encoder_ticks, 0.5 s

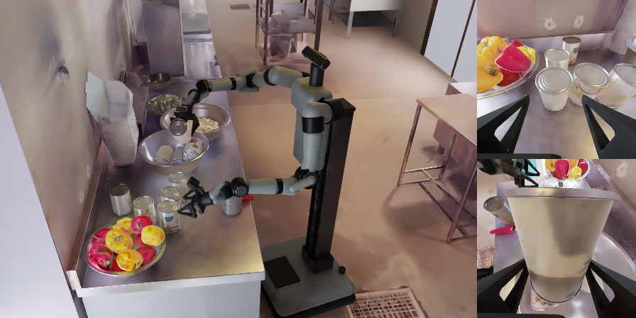R joints -18 61 -4 -111 26 34 -60, 527 -249 229, 37 63 -69, 87 -49 2, 86. L joints -7 17 -6 -98 11 28 -23, 633 139 128, 81 -45 -38, -48 -88 1, 89. Camera 895 1488 1280, -29 -77 -56, -94 35 0
1848,2737,1999,782,2341,2434,1361,86,1969,2247,1981,933,2175,2371,1792,89

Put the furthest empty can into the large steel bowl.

1688,2719,1906,1027,2019,2327,1133,79,1969,2243,1983,931,2173,2370,1802,90
